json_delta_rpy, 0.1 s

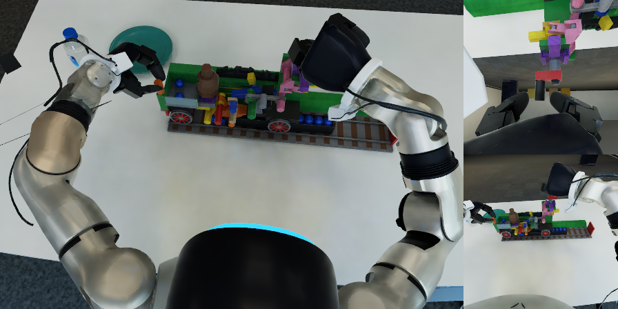R 418 -89 283, 86 -7 -50, 9 100 1, 31, tips -16 59 133, -16 98 130, -51 38 63. L 402 217 154, 2 -71 -71, 100 1 2, 16, tips 3 68 125, 4 90 130, 43 37 57. Camera -4 10 699, 44 6 -90, 14 -99 0

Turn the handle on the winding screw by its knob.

{"right": {"position": {"x": 2.4, "y": 0.0, "z": -1.3}, "grip": 0.39}, "left": {"grip": 0.00}}
